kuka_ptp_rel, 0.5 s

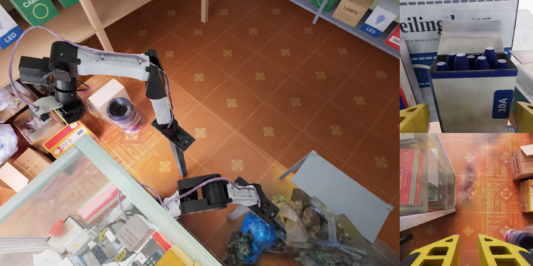R joints -40 89 109 -87 -18 -36, 276 -393 294, 49 0 -87, 0 -100 0, 15. L joints -39 129 61 65 -34 -1, 480 -41 97, 100 -8 -3, -8 -100 -1, 70. Camera 255 164 983, -30 -27 -91, -66 75 0

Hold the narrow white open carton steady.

R: GRIP(13.6)
L: PTP_REL {A1 0.46, A2 1.09, A3 1.31, A4 0.21, A5 0.56, A6 0.59}
L: GRIP(61.4)
